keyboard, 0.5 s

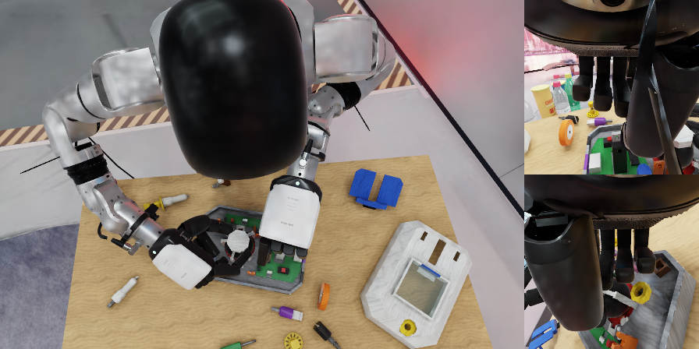R -52 660 135, 70 51 49, 57 1 -82, 43, tips 6 82 206, -10 177 199, -14 78 131, -32 80 122, -51 87 115. L 24 622 120, -36 93 -2, 40 17 90, 29, tips -57 -96 195, -71 -171 185, -50 -79 119, -66 -79 108, -83 -84 96. Camera 895, 0 92 40, 100 0 0

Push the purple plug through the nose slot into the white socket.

R> a1 q1 x23 L> a1 f13 s68 i5 q2 z13 thumb 0 3 0 index 0 -3 0
